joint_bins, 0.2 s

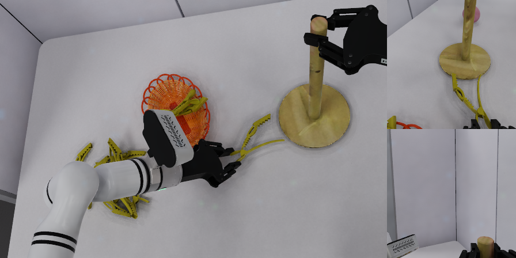R joints 35 112 -62 -52 -82 -79 88, 467 -46 322, 39 91 -9, 92 -40 0, 21. L joints -17 -114 89 62 114 61 -104, 375 110 43, 31 -61 -73, -90 -44 -2, 23. Camera 144 -12 863, 33 22 -92, 2 -97 -22

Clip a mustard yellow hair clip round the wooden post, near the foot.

128 128 128 128 128 128 128 0 119 123 129 118 131 121 127 39
